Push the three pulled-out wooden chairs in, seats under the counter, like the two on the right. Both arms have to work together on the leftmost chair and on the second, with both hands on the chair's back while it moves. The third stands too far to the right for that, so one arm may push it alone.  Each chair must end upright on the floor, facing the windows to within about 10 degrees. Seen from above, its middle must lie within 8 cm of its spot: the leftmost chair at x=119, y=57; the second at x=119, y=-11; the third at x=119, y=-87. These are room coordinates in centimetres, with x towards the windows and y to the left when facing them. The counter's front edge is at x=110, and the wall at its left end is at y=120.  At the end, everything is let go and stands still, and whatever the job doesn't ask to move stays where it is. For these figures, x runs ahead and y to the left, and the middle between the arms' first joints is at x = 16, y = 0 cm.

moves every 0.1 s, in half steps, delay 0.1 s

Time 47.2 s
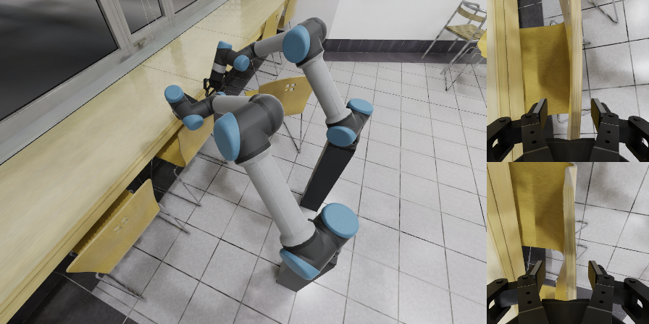C553 R453705522467590470592523469055 L427705466497592538585523452055

R507478508500500500524 L506472494500500500524
R507476508500500500512 L506470494500500500513
R507474510 L506470492
R509470510 L508462491
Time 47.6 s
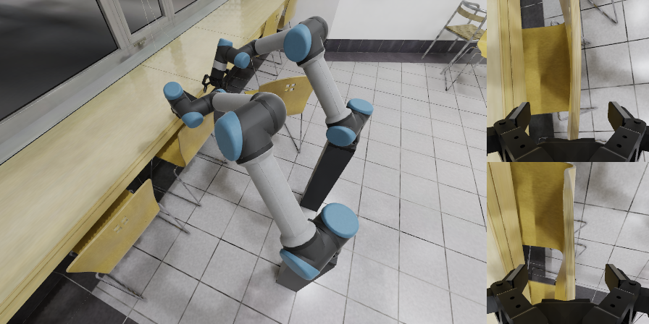C553 R454702523468590469592523469085 L428701464496592538585523452085

R507476508 L506472492
R507474508 L508472491
R507474510 L507470489
R510468512 L509462489
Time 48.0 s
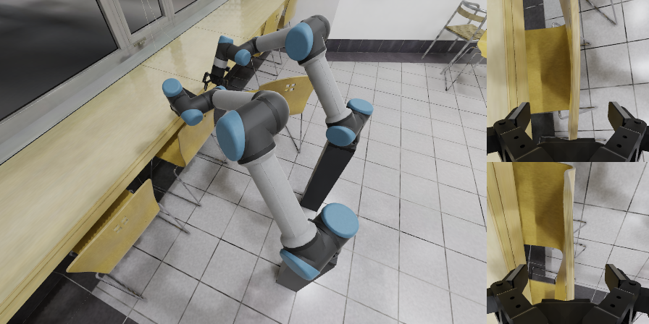C553 R456699524468590469592522469085 L428696463496592538585523452085

R507476508 L506472492
R507474508 L508472491
R509474510 L507470489
R510468512 L507462489
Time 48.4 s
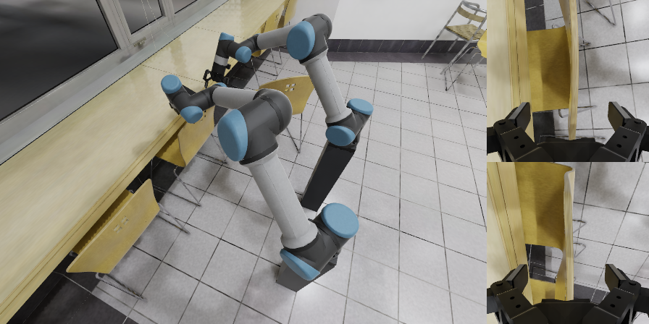C553 R457696525468590470592522469085 L429692462496592538585523452085

R507474508 L506472492
R504484505 L504484494
R503490503 L503492497
R503492503 L504494499
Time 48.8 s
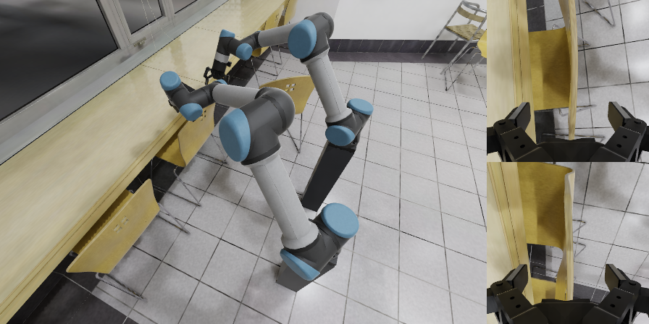C553 R458693526468590470592523469085 L429688461496592538585523452085

R503492501 L506494498
R503492501 L504496499
R503494501
hold
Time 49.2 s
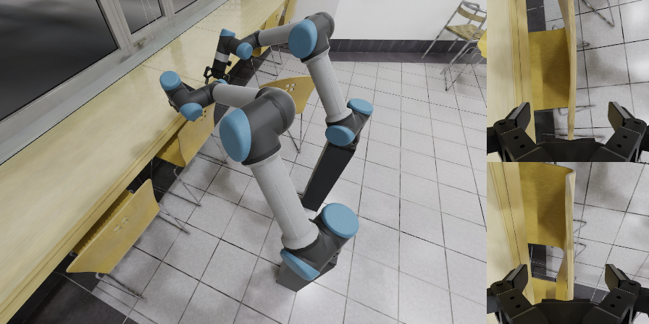C553 R458693527468590470592523469085 L429688460497592538585523452085

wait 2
R505502503501502497500
R523508512502510493500
R547518523505524484500
R572524536509536476500
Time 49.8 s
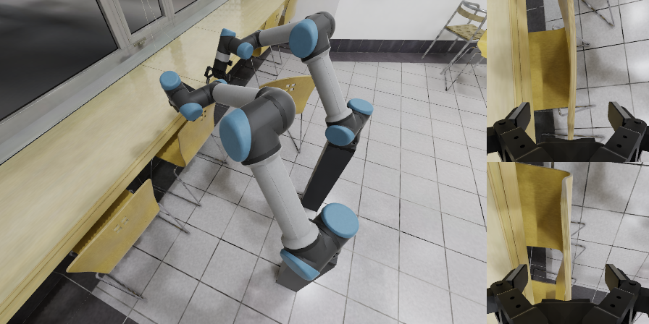C553 R460693528469591472592521466085 L429687460497592538585523452085

R594528544513548469500
R613528552514556466500
R630526553518564465500
R642522555523568465500
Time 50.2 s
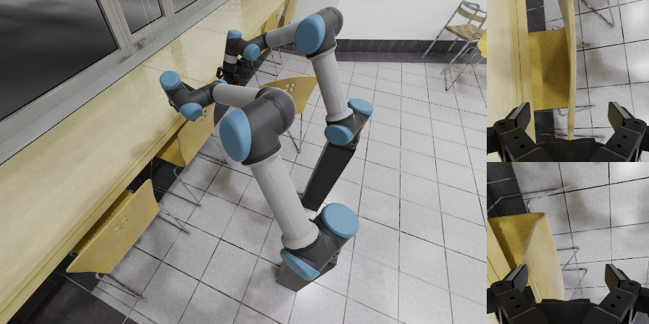C553 R478698536481597487580507440085 L429687460497592538585523452085

R649516551528570468500
R650510549528572470500
R646504542529568474500
R637500536531564478500
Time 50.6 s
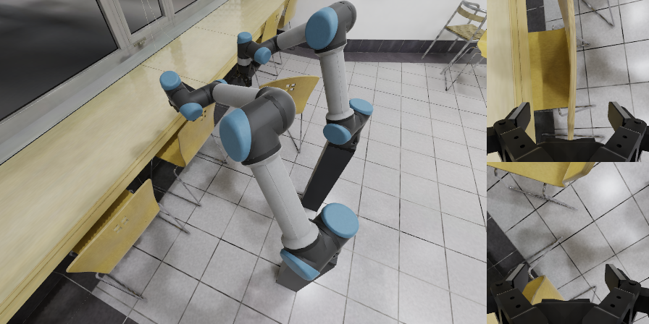C553 R505701545500600508547507412085 L429687460497592538585523452085

R624496527530556482500
R603494521525548488500
R578492515520534491500
R547494508513520494500
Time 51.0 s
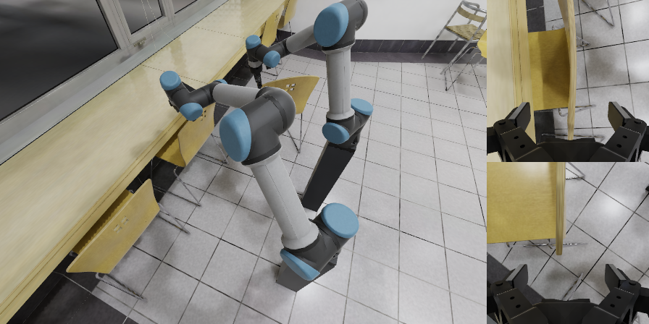C553 R527700549516596522517519403085 L429687460497592538585523452085

R522498503505510496500
R505500503
hold
hold
